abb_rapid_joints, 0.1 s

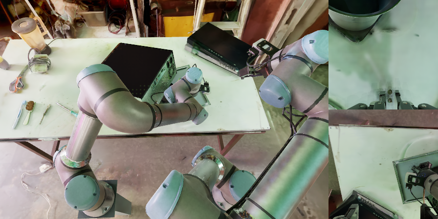R joints 45 -126 111 -93 -70 -42, 373 -357 411, 47 3 -88, -3 100 2, 87. L joints 34 -55 95 -142 -82 69, 527 -180 23, 22 -10 -97, 81 -54 23, 15. Camera -107 9 995, 50 -2 -86, -3 -100 1
T_ROB_R: MoveAbsJ [45.5,-126.2,110.8,-93.3,-69.9,-41.8], vmax, fine, tool0;
T_ROB_R: g_MoveTo 87.1;
T_ROB_L: MoveAbsJ [33.6,-54.8,95.0,-141.9,-82.1,68.9], vmax, fine, tool0;
T_ROB_L: g_MoveTo 14.5;

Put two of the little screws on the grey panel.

T_ROB_L: MoveAbsJ [33.6,-56.6,95.9,-141.1,-82.0,68.9], vmax, fine, tool0;
T_ROB_L: g_MoveTo 54.9;
